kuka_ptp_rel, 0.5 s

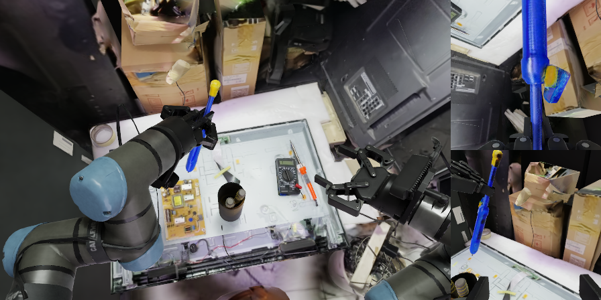R joints -74 -75 -136 8 111 -9, 488 -205 373, 74 57 -35, 61 -79 0, 87. L joints -89 -94 -105 -20 56 -149, 636 28 392, 64 -53 -55, 68 72 11, 11. Camera 307 44 921, 41 -7 -91, -18 -98 0

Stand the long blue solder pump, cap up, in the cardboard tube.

R: GRIP(87.5)
L: PTP_REL {A1 2.90, A2 11.20, A3 -10.54, A4 16.38, A5 -13.64, A6 -15.17}
L: GRIP(0.0)
